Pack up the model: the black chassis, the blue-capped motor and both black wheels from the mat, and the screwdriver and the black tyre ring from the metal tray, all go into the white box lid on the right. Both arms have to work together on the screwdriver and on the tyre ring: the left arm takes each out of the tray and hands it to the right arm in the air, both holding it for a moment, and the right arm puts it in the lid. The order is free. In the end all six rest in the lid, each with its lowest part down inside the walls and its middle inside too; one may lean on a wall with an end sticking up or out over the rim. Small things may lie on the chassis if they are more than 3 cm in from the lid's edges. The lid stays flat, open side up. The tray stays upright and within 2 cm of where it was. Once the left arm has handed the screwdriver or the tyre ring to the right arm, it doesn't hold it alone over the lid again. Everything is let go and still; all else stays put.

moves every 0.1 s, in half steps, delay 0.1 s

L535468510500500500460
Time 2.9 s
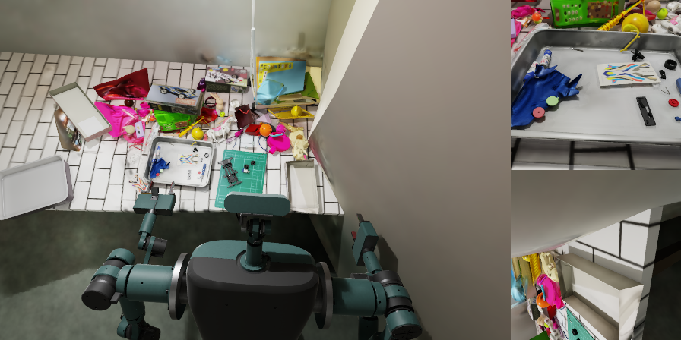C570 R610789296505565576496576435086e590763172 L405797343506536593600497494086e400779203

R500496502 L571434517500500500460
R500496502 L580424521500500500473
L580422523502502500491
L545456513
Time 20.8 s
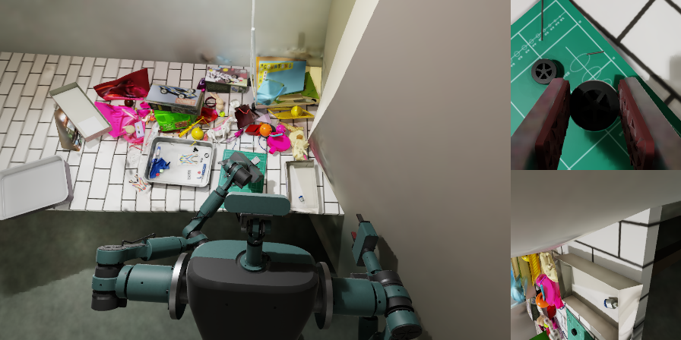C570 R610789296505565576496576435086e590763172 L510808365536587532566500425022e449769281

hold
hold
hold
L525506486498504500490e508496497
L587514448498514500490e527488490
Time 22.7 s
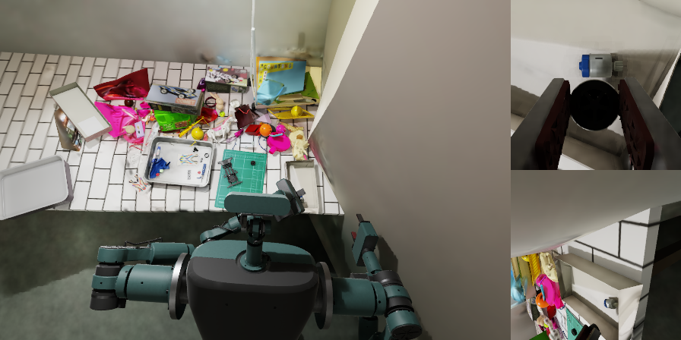C570 R610789296505565576496576435086e590763172 L557814329543588520541500409022e465759273

L500520500
L500520500
L500518500e491504513
L498512500e491504513
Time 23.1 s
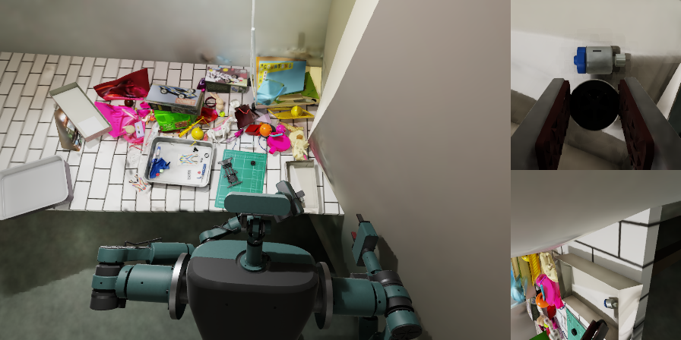C570 R610789296505565576496576435086e590763172 L557819329543588520541500409022e465760274

L498512502
L500512500
L500512500
L500510500
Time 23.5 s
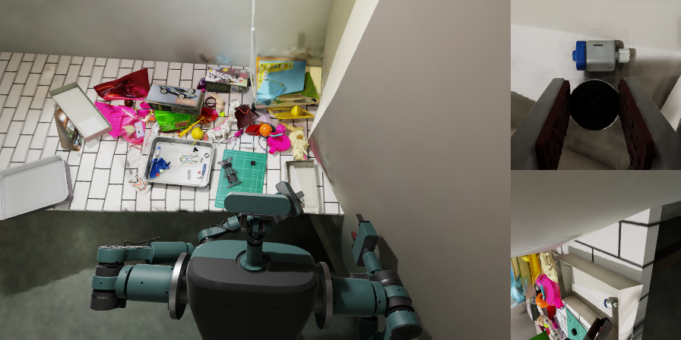C570 R610789296505565576496576435086e590763172 L556821329543588520541500409022e464760275

L500510500
L500508500
L500508500
L500510500
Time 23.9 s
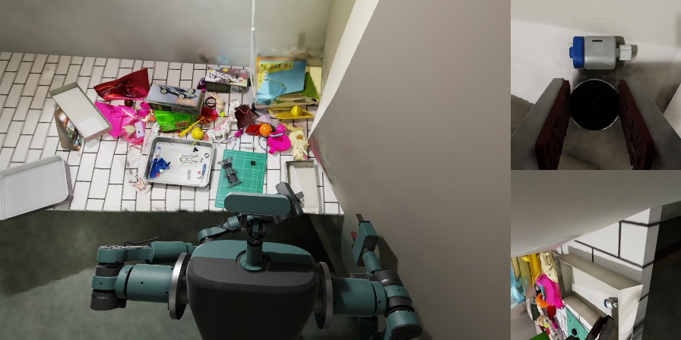C570 R610789296505565576496576435086e590763172 L557823329543588520541500409022e463760275

L500510500
L500508500
L500508500
L498510500
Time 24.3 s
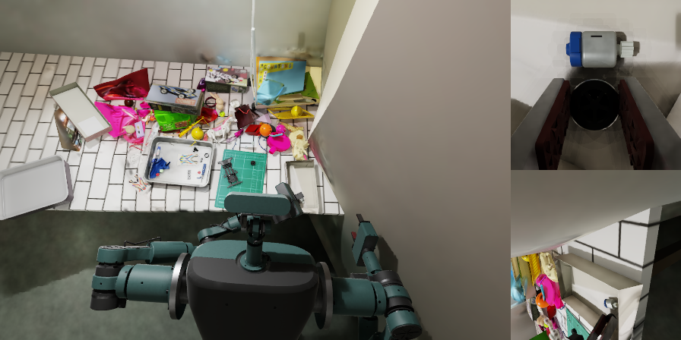C570 R610789296505565576496576435086e590763172 L557825329543588519541500409022e463760275

L498508500
L500508500
L500506500
hold
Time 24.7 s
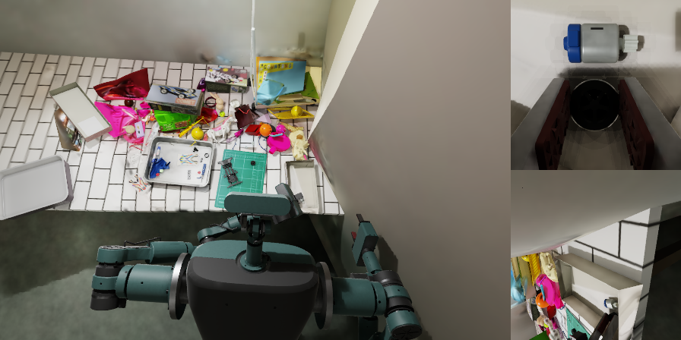C570 R610789296505565576496576435086e590763172 L556827329543588519541500409022e463761275

hold
hold
hold
L500500500500500500514
L500500500500500500511
